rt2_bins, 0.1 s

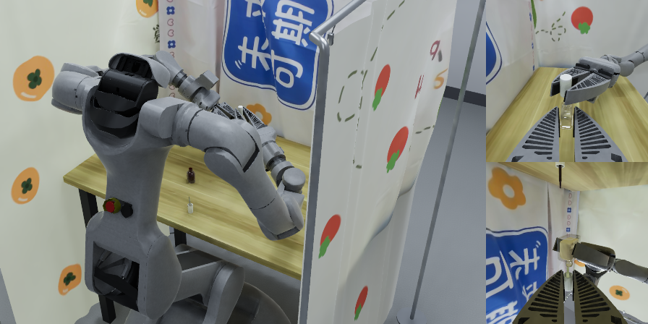R 587 78 228, 51 82 26, -85 53 -1, 16. L 585 76 171, 6 -87 -49, -100 -7 1, 26. Camera -967 -812 1278, 71 40 -57, 49 -87 0

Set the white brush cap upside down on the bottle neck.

0 128 128 126 128 128 128 230 128 128 128 128 128 128 255
